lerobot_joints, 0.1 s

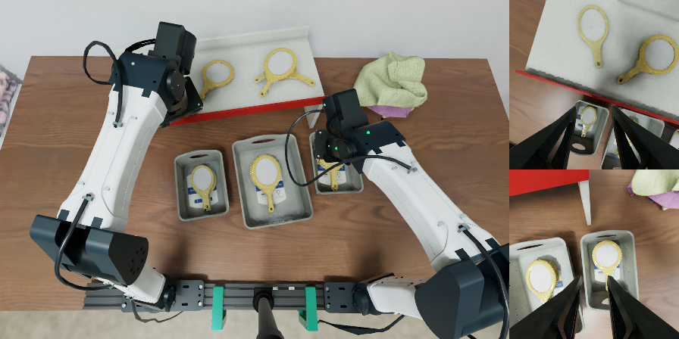R joints 18 91 71 -47 9 19, 359 -160 151, 41 -5 -91, -6 -100 2, 37. L joints -13 104 106 -72 -14 -39, 407 205 237, 37 17 -91, 48 -88 3, 50. Camera 65 34 792, 34 -1 -94, 1 -100 1
{"right_j1.pos": 18.4, "right_j2.pos": 91.0, "right_j3.pos": 71.2, "right_j4.pos": -47.3, "right_j5.pos": 9.5, "right_j6.pos": 19.4, "right_grip.pos": 40, "left_j1.pos": -13.4, "left_j2.pos": 104.1, "left_j3.pos": 106.3, "left_j4.pos": -72.3, "left_j5.pos": -13.9, "left_j6.pos": -38.5, "left_grip.pos": 54}

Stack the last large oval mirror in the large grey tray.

{"right_j1.pos": 26.2, "right_j2.pos": 96.1, "right_j3.pos": 87.7, "right_j4.pos": -51.2, "right_j5.pos": 23.0, "right_j6.pos": 33.1, "right_grip.pos": 39, "left_j1.pos": -8.4, "left_j2.pos": 115.5, "left_j3.pos": 120.5, "left_j4.pos": -70.4, "left_j5.pos": -14.4, "left_j6.pos": -39.3, "left_grip.pos": 51}
